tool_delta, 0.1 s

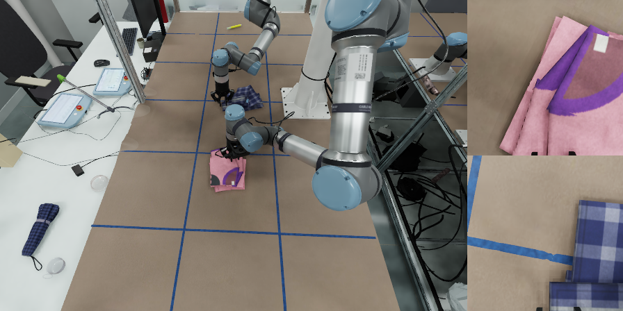R -73 973 1074, 0 100 0, 99 0 14, 33. L -5 958 667, -1 100 0, -95 -1 -31, 33. Camera 1001, -1 81 58, 100 1 0

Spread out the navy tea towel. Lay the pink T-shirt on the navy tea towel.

R501499501500500500501 L500500501500500500499
